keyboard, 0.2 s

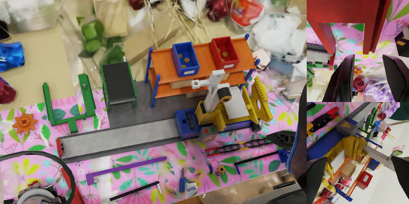R 287 596 233, -86 44 27, -50 -83 -24, 80. L -145 665 139, -22 88 43, -88 2 -48, 34. Camera 715, 9 89 45, 100 -10 0

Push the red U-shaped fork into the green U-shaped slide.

L> a3 f10 w4 z2
